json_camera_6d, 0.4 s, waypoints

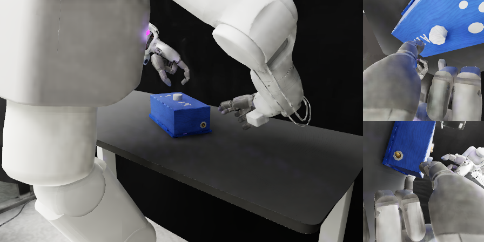R 128 -31 958, -89 25 39, -44 -26 -86, 25, tips -41 -82 195, -38 -113 194, -19 -80 97, 0 -82 92, 20 -87 81. L -21 -137 1085, 15 99 -2, 92 -13 38, 40, tips -46 76 198, -44 124 198, -17 78 100, 1 80 93, 21 82 84. Camera 347, 0 -95 -30
{"right": {"position": [0.128, -0.031, 0.958], "rotation": [0.111, 0.935, -0.337, -0.444, -0.257, -0.859], "gripper": 0.025, "thumb": [-0.041, -0.082, 0.195], "index": [-0.038, -0.113, 0.194], "middle": [-0.019, -0.080, 0.097], "ring": [0.000, -0.082, 0.092], "little": [0.020, -0.087, 0.081]}, "left": {"position": [-0.021, -0.137, 1.085], "rotation": [-0.372, 0.071, 0.926, 0.916, -0.131, 0.378], "gripper": 0.040, "thumb": [-0.046, 0.076, 0.198], "index": [-0.044, 0.124, 0.198], "middle": [-0.017, 0.078, 0.100], "ring": [0.001, 0.080, 0.093], "little": [0.021, 0.082, 0.084]}}

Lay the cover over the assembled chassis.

{"right": {"position": [0.128, -0.031, 0.958], "rotation": [0.109, 0.935, -0.337, -0.443, -0.258, -0.859], "gripper": 0.026, "thumb": [-0.041, -0.083, 0.194], "index": [-0.038, -0.113, 0.194], "middle": [-0.019, -0.080, 0.096], "ring": [0.000, -0.082, 0.092], "little": [0.020, -0.088, 0.081]}, "left": {"position": [-0.022, -0.146, 1.084], "rotation": [-0.372, 0.071, 0.926, 0.916, -0.132, 0.378], "gripper": 0.042, "thumb": [-0.046, 0.076, 0.198], "index": [-0.043, 0.124, 0.198], "middle": [-0.017, 0.078, 0.100], "ring": [0.001, 0.080, 0.093], "little": [0.021, 0.082, 0.084]}}
